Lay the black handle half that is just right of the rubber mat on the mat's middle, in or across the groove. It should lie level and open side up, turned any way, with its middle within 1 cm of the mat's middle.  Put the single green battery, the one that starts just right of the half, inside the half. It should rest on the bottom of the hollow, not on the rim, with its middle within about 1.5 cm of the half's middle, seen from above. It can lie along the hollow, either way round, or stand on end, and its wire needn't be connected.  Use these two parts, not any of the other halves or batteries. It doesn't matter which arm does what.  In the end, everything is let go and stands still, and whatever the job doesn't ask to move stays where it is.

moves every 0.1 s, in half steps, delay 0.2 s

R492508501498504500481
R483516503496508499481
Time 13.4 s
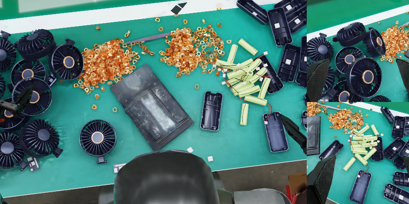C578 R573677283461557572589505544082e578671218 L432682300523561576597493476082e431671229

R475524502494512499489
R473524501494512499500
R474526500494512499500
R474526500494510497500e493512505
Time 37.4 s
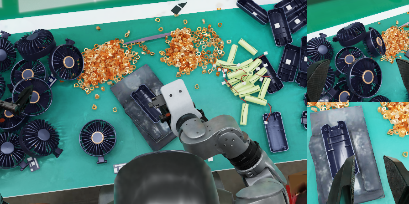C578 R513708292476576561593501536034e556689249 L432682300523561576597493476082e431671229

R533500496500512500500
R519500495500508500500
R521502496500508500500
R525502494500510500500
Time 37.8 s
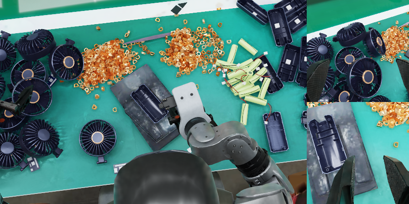C578 R518709290480576562596502528034e559689245 L432682300523561576597493476082e431671229

R533502496500512500500
R533500498502512500500
R535502498502512500500
R535502496502514500500
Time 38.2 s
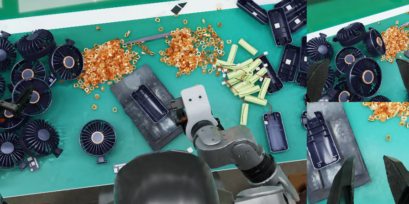C578 R523709289483576563597503523034e561688241 L432682300523561576597493476082e431671229

R535502496500514498500
R523500498500510498500
R525502498500508498500
R529504497500510500500
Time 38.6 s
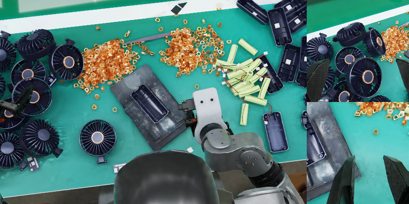C578 R528709288487576564599503516034e564687237 L432682300523561576597493476082e431671229

R536504494500512500500
R537502496502514500500
R537502496502514498500
R537502496502514498500
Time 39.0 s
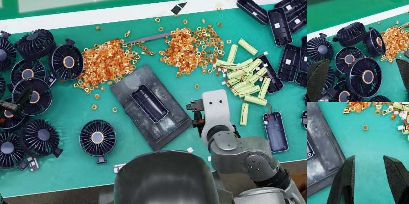C578 R533710287491576564600503509034e566686233 L432682300523561576597493476082e431671229

R537500496500512498500
R525500498500508498500
R525502498500508498500
R525504494500510500500
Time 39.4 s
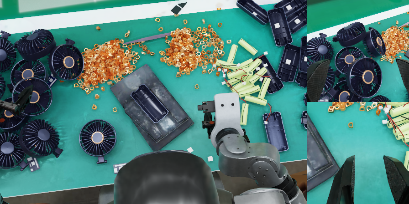C578 R539710286497576565600502502034e568685229 L432682300523561576597493476082e431671229

R534504494500512500500
R535502496500512498500
R533502498500512498500
R529502497500510498500
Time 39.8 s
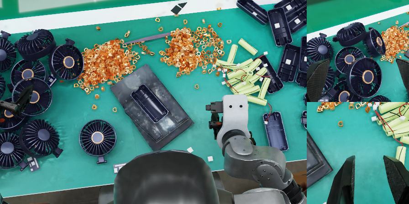C578 R542710285499576565600503497034e569683227 L432682300523561576597493476082e431671229

R527502497500510498500
R527502497500508498500
R523502496500508498500
R519502497500506498500
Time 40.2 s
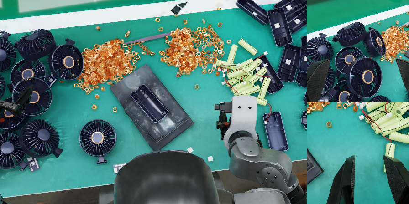C578 R547711284504576565599504490034e570682224 L432682300523561576597493476082e431671229

R517502497
R517502497500506498500e512486492
R519504495500506498500
R515504496
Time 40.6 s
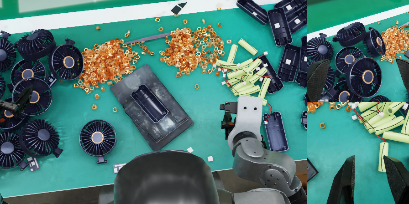C578 R549711284506576565599503488034e570681222 L432682300523561576597493476082e431671229

R513504496498504500500
R517504497498506498500
R517506495498506498500
R517506493498506498500
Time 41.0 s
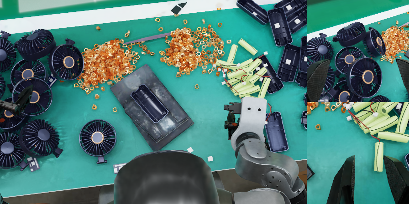C578 R551710284507575566599504486034e572679221 L432682300523561576597493476082e431671229

R517506495
R519504497498506498500
R519506495498506498500
R517506495498506498500
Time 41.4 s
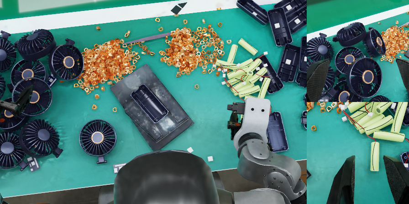C578 R552711284508575565599504483034e572679220 L432682300523561576597493476082e431671229

R515506495498506498500
R513504496
R511506496e508492499
R509506495e508492499
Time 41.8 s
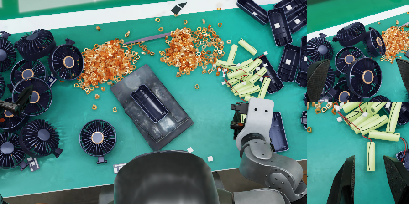C578 R554711284510575565598504481034e572678220 L432682300523561576597493476082e431671229

R507506495
R505506495
R505506495
R505506495
